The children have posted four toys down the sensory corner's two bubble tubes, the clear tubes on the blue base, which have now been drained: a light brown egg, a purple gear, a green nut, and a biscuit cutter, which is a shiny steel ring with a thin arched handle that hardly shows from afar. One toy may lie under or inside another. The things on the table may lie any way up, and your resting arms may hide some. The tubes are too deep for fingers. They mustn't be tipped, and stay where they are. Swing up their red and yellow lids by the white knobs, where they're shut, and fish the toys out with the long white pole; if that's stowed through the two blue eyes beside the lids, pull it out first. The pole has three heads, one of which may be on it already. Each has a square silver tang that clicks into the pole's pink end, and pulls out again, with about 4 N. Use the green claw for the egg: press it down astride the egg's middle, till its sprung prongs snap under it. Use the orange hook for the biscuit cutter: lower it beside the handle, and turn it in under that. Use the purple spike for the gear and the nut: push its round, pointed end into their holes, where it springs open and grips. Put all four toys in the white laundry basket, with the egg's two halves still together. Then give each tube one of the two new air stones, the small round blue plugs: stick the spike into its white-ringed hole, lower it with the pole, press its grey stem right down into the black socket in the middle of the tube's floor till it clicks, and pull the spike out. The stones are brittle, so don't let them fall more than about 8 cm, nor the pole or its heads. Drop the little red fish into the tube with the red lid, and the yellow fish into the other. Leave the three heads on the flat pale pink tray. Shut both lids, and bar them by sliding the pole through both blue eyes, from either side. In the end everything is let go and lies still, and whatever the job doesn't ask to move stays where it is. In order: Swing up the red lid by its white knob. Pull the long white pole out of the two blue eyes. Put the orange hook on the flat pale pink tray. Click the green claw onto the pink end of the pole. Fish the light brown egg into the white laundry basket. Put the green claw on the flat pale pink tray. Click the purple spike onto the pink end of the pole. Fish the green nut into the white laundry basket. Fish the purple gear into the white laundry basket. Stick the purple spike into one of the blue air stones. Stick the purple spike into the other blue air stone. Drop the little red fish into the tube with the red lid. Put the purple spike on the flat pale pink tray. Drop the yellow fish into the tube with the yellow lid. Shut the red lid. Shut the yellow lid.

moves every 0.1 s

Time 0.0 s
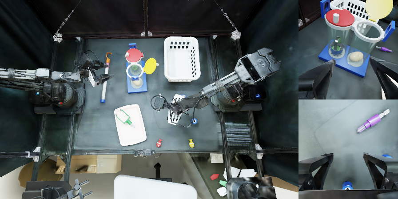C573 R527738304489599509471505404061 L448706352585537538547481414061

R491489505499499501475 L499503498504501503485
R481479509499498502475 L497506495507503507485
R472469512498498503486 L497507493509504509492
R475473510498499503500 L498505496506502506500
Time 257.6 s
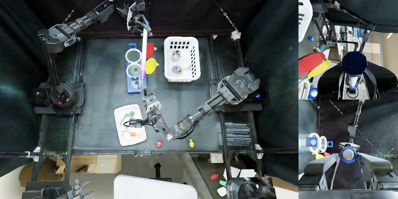C573 R488669317451507587503600494034 L498674386582510444514401503014

R505482508498501505490 L499494488
R504483508498501505490 L500494484
R505482508498501505490 L500494480500502499490
R505482510498502505490 L501494476500503499490
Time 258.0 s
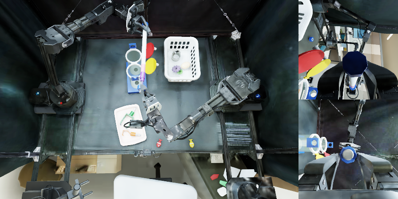C573 R488669316450507586503600494034 L497674384583510445514401504014

R504482510498502505490 L502494471500504499490
R505482513498503505490 L503493468501505499490
R504482515498503505490 L503494466500505499490
R504482518498504505490 L504493462500506499490
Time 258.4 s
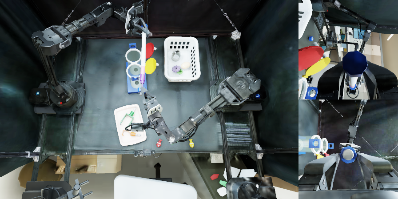C573 R489669313448507585503600494034 L496674381584510446514401504014

R504482520498504505490 L505493459500507499490
R504483523498505505490 L506493461500508499490
R504482526498506505490 L506493464500508499490
R504482527498507505490 L506493466500508499490
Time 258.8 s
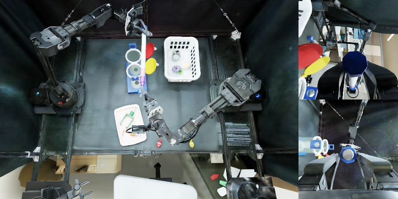C573 R489669311447507584503600494034 L496674380584510447515401503014

R504482528498507505490 L506493467500508498490
R504482528498507505490 L505494474500507499490
R504481528498507505490 L505493479500506499490
R504482528498507505490 L505494483500506499490
R504481528498507505490 L505495483500506499490
R503483528498507505490 L505496486500505499490
R503483528498507505490 L505498489499505500490
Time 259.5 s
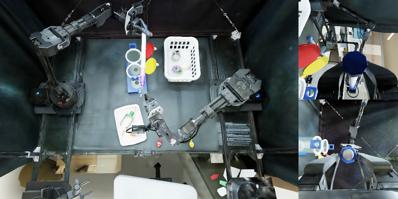C573 R489669311447507584503600494034 L496673380584510446513401502014

R503483528498507505490 L505498492500504500490
R503483527498506505490 L504499494499503500490
R504482526498506505490 L504499496
R503482526498506505490 L504500497
